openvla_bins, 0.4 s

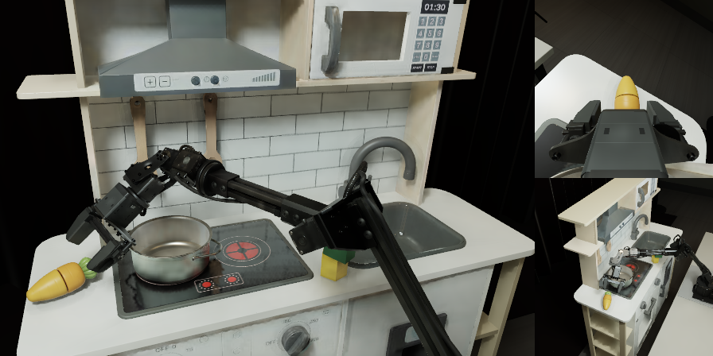R -240 95 600, -68 72 -11, -67 -56 49, 51. Camera 451, 3 -92 -39

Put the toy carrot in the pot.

110 148 131 127 128 127 254
